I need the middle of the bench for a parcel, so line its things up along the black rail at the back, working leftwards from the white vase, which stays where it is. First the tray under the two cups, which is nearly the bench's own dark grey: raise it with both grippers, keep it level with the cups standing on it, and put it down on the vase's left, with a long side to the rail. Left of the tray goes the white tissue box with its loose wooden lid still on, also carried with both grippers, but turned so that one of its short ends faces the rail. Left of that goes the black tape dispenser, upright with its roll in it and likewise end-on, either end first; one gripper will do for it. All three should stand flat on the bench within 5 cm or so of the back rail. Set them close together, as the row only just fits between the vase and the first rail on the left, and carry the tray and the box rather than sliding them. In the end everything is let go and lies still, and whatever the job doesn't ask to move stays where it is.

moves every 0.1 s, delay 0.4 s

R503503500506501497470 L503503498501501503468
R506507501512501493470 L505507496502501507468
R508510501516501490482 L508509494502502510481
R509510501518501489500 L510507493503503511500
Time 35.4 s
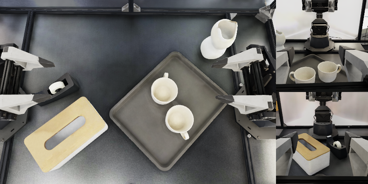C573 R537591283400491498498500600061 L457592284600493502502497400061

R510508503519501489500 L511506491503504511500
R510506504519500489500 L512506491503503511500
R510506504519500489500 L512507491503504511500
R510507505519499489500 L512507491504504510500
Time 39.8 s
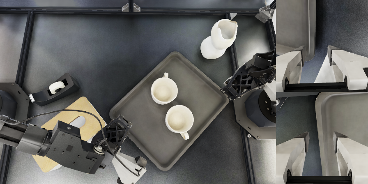C573 R579656300497600505426501433032 L485660263511594533437532429030

L505488499
L505489499
L505489499
L505488498
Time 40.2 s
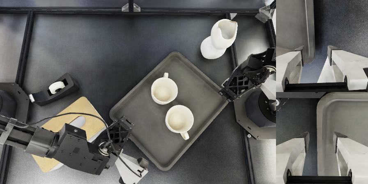C573 R579659300500600503430502428032 L486662263508593535434531431030

L504489499
L502491499
L502492499
L501494499
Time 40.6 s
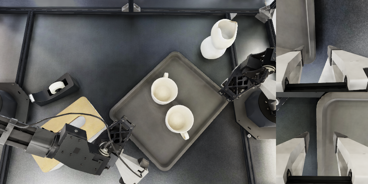C573 R579659300500600503430502428032 L486662263509593535434532432030

L500497499
hold
hold
hold
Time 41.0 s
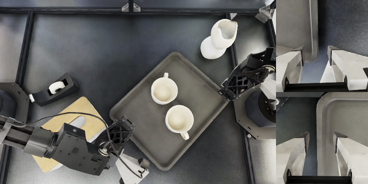C573 R579659300501600503430503428032 L487660263510593535434532432030

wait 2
R500506499 L502506504
R501512500 L504511508
R503518499 L505517511
R506521497499502499500 L504523514501500502500
R506515497 L501521513501500503500
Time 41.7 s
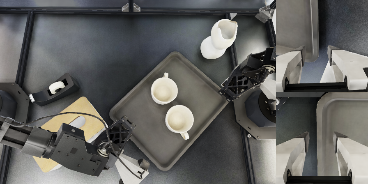C573 R579659301501600503430503428032 L487659263511593534434533432030

R505514498 L499522511501499503500
R505515498 L499522510501499503500
R505516498 L498523510501499503500
R505511498 L497519510501498503500
